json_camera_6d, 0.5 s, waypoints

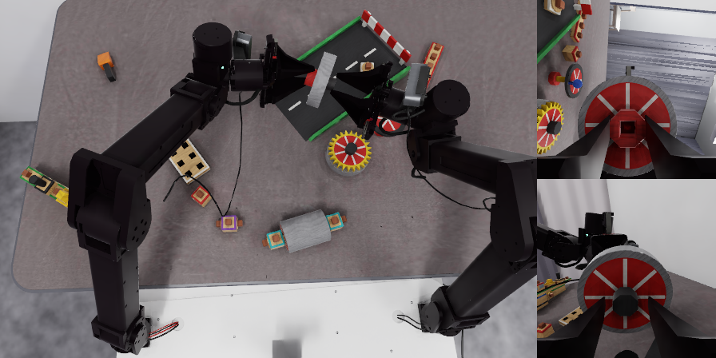R 133 -176 649, -94 -35 4, 33 -86 39, 41. L 72 -196 653, 99 -5 13, 10 -40 -91, 32. Camera 765, 0 -30 -95
{"right": {"position": [0.133, -0.176, 0.649], "rotation": [0.105, -0.378, -0.920, 0.334, -0.858, 0.391], "gripper": 0.041}, "left": {"position": [0.072, -0.196, 0.653], "rotation": [-0.098, -0.915, 0.390, 0.096, -0.399, -0.912], "gripper": 0.032}}

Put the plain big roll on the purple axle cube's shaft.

{"right": {"position": [0.124, -0.177, 0.650], "rotation": [0.104, -0.382, -0.918, 0.328, -0.858, 0.395], "gripper": 0.000}, "left": {"position": [0.072, -0.196, 0.652], "rotation": [-0.099, -0.915, 0.391, 0.096, -0.400, -0.912], "gripper": 0.000}}
